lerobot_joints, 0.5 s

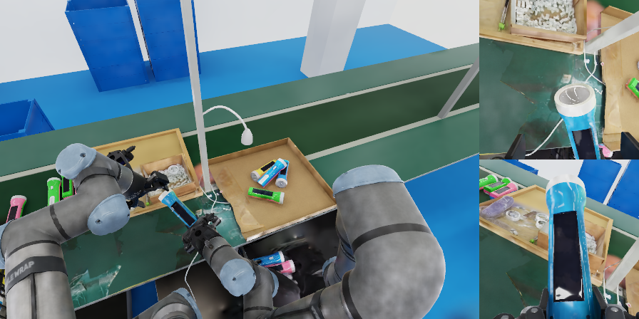R joints -2 -101 -141 20 42 13, 350 150 199, 76 47 -45, 62 -72 31, 42. L joints -58 -57 -123 -81 66 3, 383 258 306, 34 -27 -90, 37 -84 40, 88. Camera -98 24 962, 70 -4 -72, -4 -100 1
{"right_j1.pos": -2.2, "right_j2.pos": -101.3, "right_j3.pos": -140.6, "right_j4.pos": 20.0, "right_j5.pos": 42.1, "right_j6.pos": 13.0, "right_grip.pos": 48, "left_j1.pos": -58.0, "left_j2.pos": -57.1, "left_j3.pos": -122.8, "left_j4.pos": -80.9, "left_j5.pos": 65.8, "left_j6.pos": 3.4, "left_grip.pos": 100}

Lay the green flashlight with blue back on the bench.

{"right_j1.pos": -2.2, "right_j2.pos": -101.4, "right_j3.pos": -140.6, "right_j4.pos": 20.0, "right_j5.pos": 42.1, "right_j6.pos": 13.0, "right_grip.pos": 2, "left_j1.pos": -63.3, "left_j2.pos": -58.5, "left_j3.pos": -127.4, "left_j4.pos": -79.1, "left_j5.pos": 63.5, "left_j6.pos": -11.1, "left_grip.pos": 100}
